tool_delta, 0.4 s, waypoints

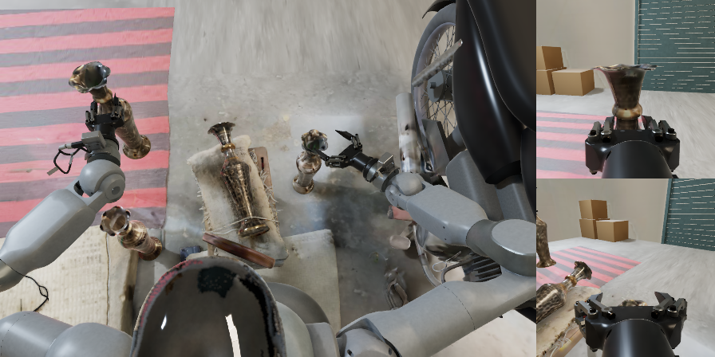R 196 1004 571, -64 32 70, 74 0 67, 96. L -443 859 619, -23 22 95, 97 0 24, 50. Camera 1472, 1 92 40, 100 -1 0

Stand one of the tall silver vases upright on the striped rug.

R383513507498497501501 L433401513511500498459
